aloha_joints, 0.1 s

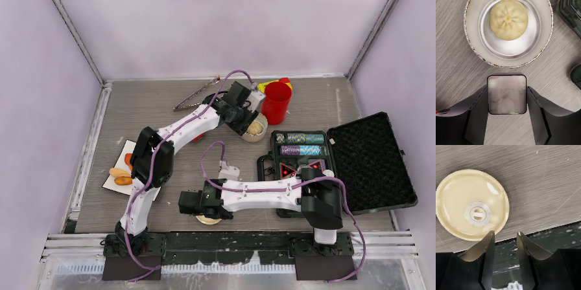R joints 81 107 81 -69 29 97, 102 12 97, 46 -14 -88, -26 -97 2, 24. L joints -42 126 109 -36 2 5, 405 -59 119, 43 -42 -80, -73 -68 -3, 40. Camera -167 5 971, 50 2 -87, 0 -100 -3
[-0.730, 2.197, 1.900, -0.635, 0.028, 0.092, 0.45, 1.406, 1.866, 1.417, -1.203, 0.504, 1.687, 0.28]

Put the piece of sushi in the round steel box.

[-0.747, 2.201, 1.934, -0.537, 0.002, 0.001, 0.00, 1.406, 1.866, 1.417, -1.203, 0.504, 1.687, 0.27]
